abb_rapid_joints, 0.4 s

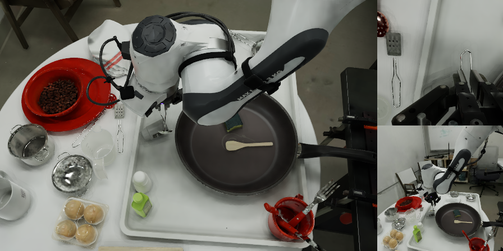R joints -9 45 4 -98 -25 146 -90, 681 -96 92, 8 -21 -98, -97 -25 -3, 13. Camera 557 303 785, 6 -45 -89, -99 -13 -1
MoveAbsJ [-9.3,44.9,3.7,-98.1,-25.0,146.4,-90.1], vmax, fine, tool0;
g_MoveTo 13.4;

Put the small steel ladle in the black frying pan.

MoveAbsJ [-6.2,34.7,2.1,-114.2,-29.0,151.4,-85.5], vmax, fine, tool0;
g_MoveTo 0.1;
